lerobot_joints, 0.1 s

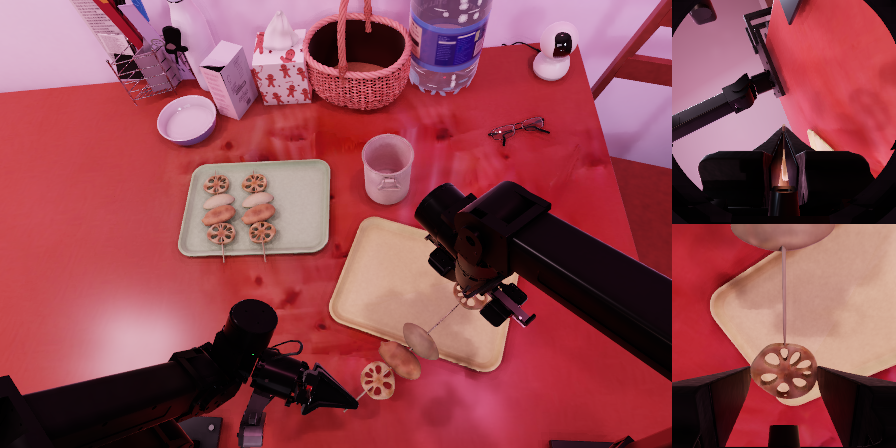R joints 38 96 77 -71 8 87, 246 -133 132, 8 -10 -99, 74 68 -1, 54. L joints -40 73 12 23 60 142, 87 42 97, -25 -92 -31, 37 20 -91, 1. Camera 2 -4 778, 48 11 -87, 7 -99 -9
{"right_j1.pos": 38.0, "right_j2.pos": 96.0, "right_j3.pos": 77.2, "right_j4.pos": -70.8, "right_j5.pos": 7.9, "right_j6.pos": 86.8, "right_grip.pos": 62, "left_j1.pos": -40.0, "left_j2.pos": 73.2, "left_j3.pos": 11.7, "left_j4.pos": 23.1, "left_j5.pos": 60.3, "left_j6.pos": 142.3, "left_grip.pos": 2}

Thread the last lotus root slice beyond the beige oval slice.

{"right_j1.pos": 39.0, "right_j2.pos": 96.1, "right_j3.pos": 77.1, "right_j4.pos": -71.0, "right_j5.pos": 7.9, "right_j6.pos": 88.2, "right_grip.pos": 57, "left_j1.pos": -40.0, "left_j2.pos": 73.2, "left_j3.pos": 11.7, "left_j4.pos": 23.1, "left_j5.pos": 60.3, "left_j6.pos": 142.3, "left_grip.pos": 0}
